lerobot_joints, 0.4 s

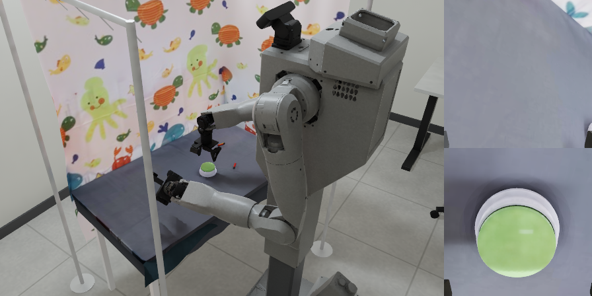R joints -35 -34 60 78 31 -35 73, 565 -167 99, 0 1 -100, 100 1 0, 89. L joints -14 -1 6 -101 29 41 11, 528 181 158, 77 -39 -51, -1 -81 59, 89. Torso joints -135. Base. Camera -484 1162 1309, 48 -67 -56, -81 -58 0
{"right_j1.pos": -35.0, "right_j2.pos": -33.9, "right_j3.pos": 59.6, "right_j4.pos": 77.8, "right_j5.pos": 31.4, "right_j6.pos": -35.3, "right_j7.pos": 72.5, "right_grip.pos": 99, "left_j1.pos": -14.1, "left_j2.pos": -1.1, "left_j3.pos": 6.4, "left_j4.pos": -101.4, "left_j5.pos": 29.4, "left_j6.pos": 41.0, "left_j7.pos": 10.6, "left_grip.pos": 99, "t1.pos": -135.0, "forward.pos": 0.0, "left.pos": 0.0, "turn_left.pos": 0.0}

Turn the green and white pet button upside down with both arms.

{"right_j1.pos": -33.7, "right_j2.pos": -32.9, "right_j3.pos": 59.4, "right_j4.pos": 73.9, "right_j5.pos": 31.4, "right_j6.pos": -33.6, "right_j7.pos": 69.3, "right_grip.pos": 100, "left_j1.pos": -14.1, "left_j2.pos": -1.1, "left_j3.pos": 6.4, "left_j4.pos": -101.4, "left_j5.pos": 29.4, "left_j6.pos": 41.0, "left_j7.pos": 10.6, "left_grip.pos": 99, "t1.pos": -135.0, "forward.pos": -0.1, "left.pos": -0.2, "turn_left.pos": 0.0}
